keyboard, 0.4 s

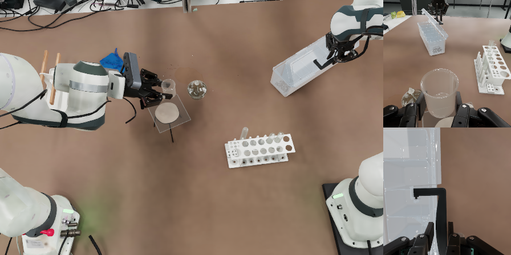R 521 958 755, -1 100 0, 56 1 -83, 26. L -100 879 567, 85 50 17, 20 -1 -98, 43. Camera 1117, -2 90 44, 100 2 0

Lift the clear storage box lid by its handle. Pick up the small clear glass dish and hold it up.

R> a3 r29 w5 z4 L> d36 r13 w16 x39
